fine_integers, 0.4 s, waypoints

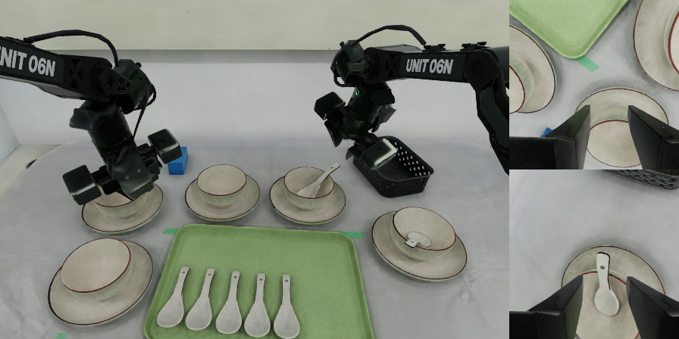R 529 -159 150, 39 4 -92, -74 -58 -34, 35. L 382 249 151, 23 -3 -97, -57 81 -16, 30. Camera -104 24 552, 81 1 -59, 2 -100 0
52938,-15859,15010,-25660,13112,-4957,3540,38152,24944,15101,-9074,27853,-1505,3044

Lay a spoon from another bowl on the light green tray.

52824,-15500,14348,-25674,13549,-4693,3527,37403,28916,15946,-10388,27108,-1693,3242
